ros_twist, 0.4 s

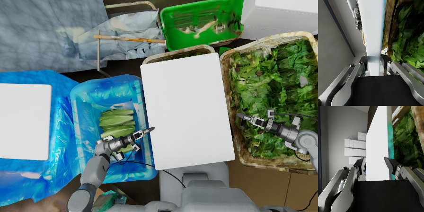R 423 -136 682, 35 89 -30, 6 -34 -94, 57. L 350 289 591, 43 -90 0, 0 0 -100, 31. Camera 440 194 1684, 2 6 -100, 0 -100 -6

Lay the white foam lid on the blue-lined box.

right_twist: {linear: {x: -0.008, y: -0.014, z: -0.120}, angular: {x: 0.43, y: 0.10, z: 0.21}}
right_gripper: {position: 0.058}
left_twist: {linear: {x: -0.001, y: 0.000, z: -0.001}, angular: {x: 0.00, y: 0.00, z: 0.00}}
left_gripper: {position: 0.000}
